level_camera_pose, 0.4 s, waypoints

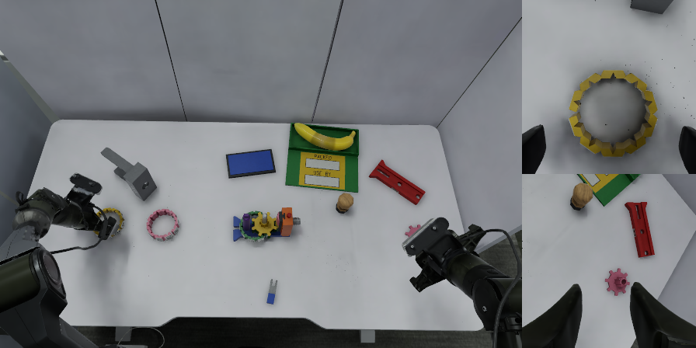R 328 686 211, -2 80 60, 71 -41 57, 33. L -392 895 329, 11 97 24, 91 0 -42, 97. Camera 952, 2 89 46, 100 -2 0
R582671303498580560571459557033 L402724332511597524591500458097

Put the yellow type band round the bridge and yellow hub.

L403734334511597523591500458098
